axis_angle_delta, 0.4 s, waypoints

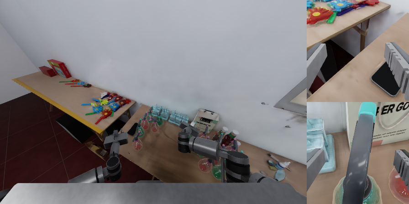R 570 -342 184, 62 -54 -57, -65 -76 1, 53. L 507 278 218, 90 24 -37, 26 -96 0, 47. Base. Camera 77 0 895, 75 0 -66, 0 -100 0

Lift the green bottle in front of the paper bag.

right position: 0.0 0.1 -0.3; rotation: 0.69 0.52 0.50 0.3; gripper: 5.2
left position: 0.0 0.0 0.0; rotation: -0.82 -0.56 -0.13 0.1; gripper: 4.6
base: 0.0 0.0 0.0
